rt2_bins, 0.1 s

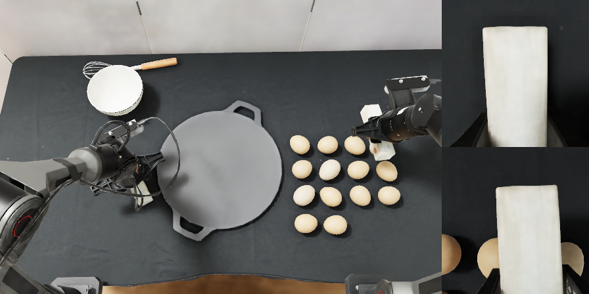R 353 -340 93, 31 6 -95, 12 -99 -3, 33. L 272 207 25, 15 9 -98, 48 -88 0, 32. Camera -2 -8 866, 38 2 -92, -1 -100 -2

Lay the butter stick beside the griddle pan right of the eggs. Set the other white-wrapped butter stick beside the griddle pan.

0 131 110 121 127 128 121 182 129 128 129 128 128 130 180
